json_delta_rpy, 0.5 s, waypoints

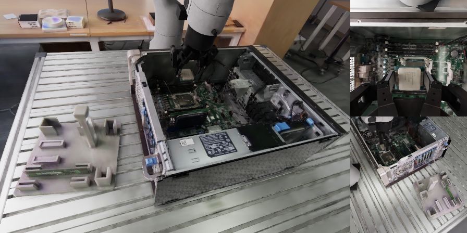R 232 111 150, -16 -12 -98, -49 87 -3, 51. Camera 713 127 466, -67 -4 -74, -19 97 12

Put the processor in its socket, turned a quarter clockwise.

{"arm": {"position": {"x": -7.1, "y": 10.5, "z": -81.6}, "rotation": {"roll": 2.7, "pitch": -1.6, "yaw": -0.9}, "grip": 0.12}}
